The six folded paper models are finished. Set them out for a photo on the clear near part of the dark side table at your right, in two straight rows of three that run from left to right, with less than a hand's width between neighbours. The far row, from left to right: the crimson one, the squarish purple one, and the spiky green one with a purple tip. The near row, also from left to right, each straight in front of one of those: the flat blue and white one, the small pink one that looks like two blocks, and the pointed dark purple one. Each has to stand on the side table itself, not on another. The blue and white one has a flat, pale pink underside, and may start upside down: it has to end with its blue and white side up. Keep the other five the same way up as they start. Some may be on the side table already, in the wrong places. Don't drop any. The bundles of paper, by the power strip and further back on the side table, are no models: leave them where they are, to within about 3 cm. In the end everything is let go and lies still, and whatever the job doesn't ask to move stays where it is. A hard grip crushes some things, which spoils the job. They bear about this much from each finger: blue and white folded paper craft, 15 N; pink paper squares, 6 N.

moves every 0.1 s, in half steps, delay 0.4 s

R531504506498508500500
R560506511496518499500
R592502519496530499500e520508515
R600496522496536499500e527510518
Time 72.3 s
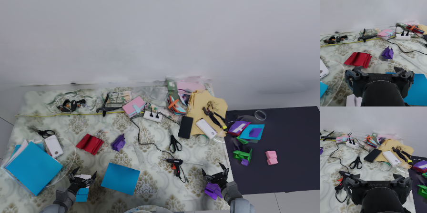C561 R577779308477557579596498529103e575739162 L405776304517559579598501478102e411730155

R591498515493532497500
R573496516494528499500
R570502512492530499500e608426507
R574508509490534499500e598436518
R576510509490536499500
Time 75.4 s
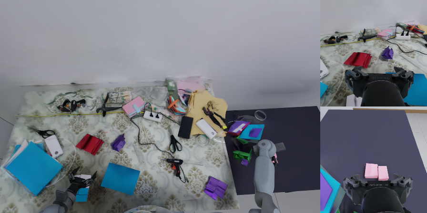C561 R693818329557582505510499401103e618743240 L405776304517559579598501478102e411730155

R508516499
R504510501500500502483
R500506502500500502483
R500502500500500500487
hold
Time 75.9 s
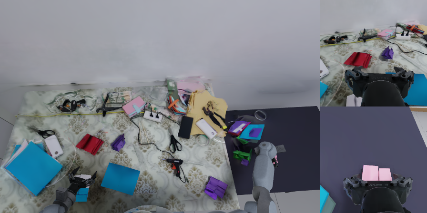C561 R699829329557582504510498400103e616744247 L405776304517559579598501478102e411730155

hold
hold
hold
hold
hold
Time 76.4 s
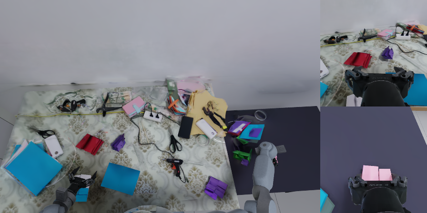C561 R700830329557582504510499400086e616744248 L405776304517559579598501478102e411730155

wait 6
R500500500500500500506
R500500500500500500506
hold
hold
hold
hold
hold
R500500500500500500492
R500500500500500500492
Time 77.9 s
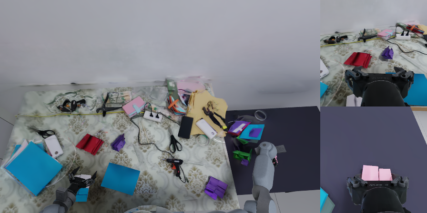C561 R700830329557582504510499400091e616744248 L405776304517559579598501478102e411730155

R500500500500500500494
hold
hold
hold
hold
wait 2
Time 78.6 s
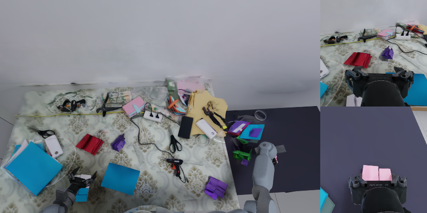C561 R700830329557582504510499400084e616744248 L405776304517559579598501478102e411730155

hold
hold
R500500500500500500506
R500500500500500500506
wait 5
R500500500500500500492
R500500500500500500492
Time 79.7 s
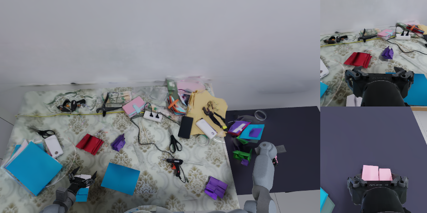C561 R700830329557582504510499400089e616744248 L405776304517559579598501478102e411730155

R500500500500500500494
hold
hold
hold
hold
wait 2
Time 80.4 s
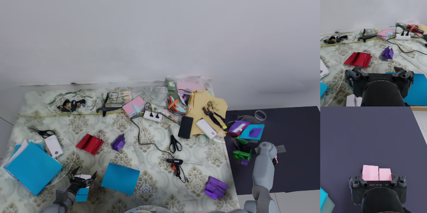C561 R700830329557582504510499400083e616744248 L405776304517559579598501478102e411730155

hold
hold
R500500500500500500506
R500500500500500500506
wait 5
R500500500500500500492
R500500500500500500492
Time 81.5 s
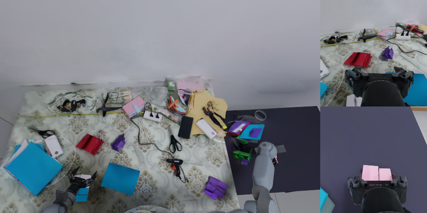C561 R700830329557582504510499400088e616744248 L405776304517559579598501478102e411730155

R500500500500500500494
hold
hold
hold
hold
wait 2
